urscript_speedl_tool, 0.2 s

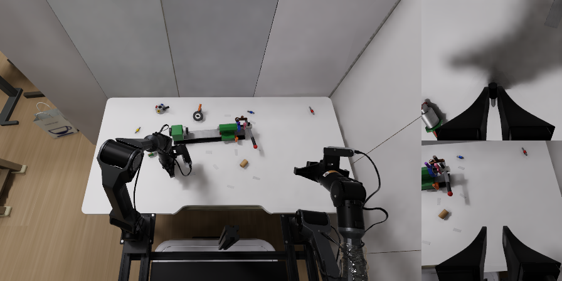R 347 756 296, 1 77 63, 100 2 -5, 19. L -181 990 383, -3 100 -3, 35 -2 -94, 10. Camera 1012, 0 89 46, 100 0 0

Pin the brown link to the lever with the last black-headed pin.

speedl(in_tool([0.000, 0.000, 0.000, 0.00, 0.00, 0.00]), a=5) # right
rq_move(206) # right
speedl(in_tool([-0.003, 0.001, -0.004, 0.00, 0.00, 0.00]), a=5) # left
rq_move(255) # left
